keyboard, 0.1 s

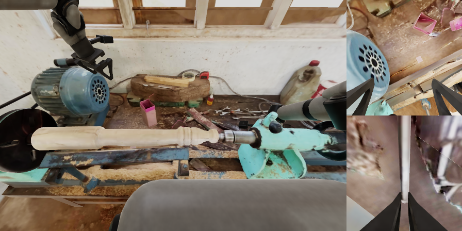R 452 619 403, 5 100 -2, 52 0 86, 10. L -279 258 477, 12 97 21, 87 0 -50, 89. Base. Camera 637, 0 72 70, 100 0 0

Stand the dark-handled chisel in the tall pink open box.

R> w1 x10
